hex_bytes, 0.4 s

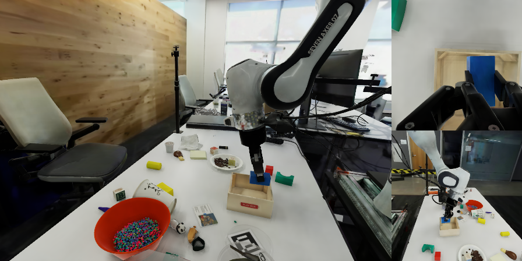R 208 328 518, 27 96 -6, -23 0 -97, 30. Camera 430, 0 33 94, 100 -1 0

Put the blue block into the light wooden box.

7C67FF818807808845FFF
